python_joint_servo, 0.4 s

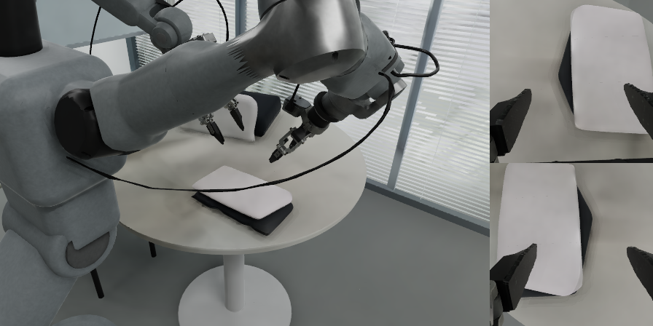R joints -79 -32 28 99 66 8 -66, 383 -287 149, 1 57 -82, 100 -2 0, 80. L joints 112 72 -81 -109 -107 20 17, 379 -142 150, 3 -57 -82, -100 -6 0, 80. Camera -289 -696 635, 66 51 -55, 61 -79 0
right.servo_j([-1.385, -0.554, 0.482, 1.721, 1.150, 0.135, -1.156])
right.gripper.move(0.080)
left.servo_j([1.950, 1.259, -1.411, -1.905, -1.862, 0.346, 0.303])
left.gripper.move(0.080)

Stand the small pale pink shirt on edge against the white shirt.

right.servo_j([-1.456, -0.542, 0.495, 1.717, 1.119, 0.174, -1.107])
right.gripper.move(0.046)
left.servo_j([2.006, 1.281, -1.390, -1.903, -1.837, 0.305, 0.259])
left.gripper.move(0.046)
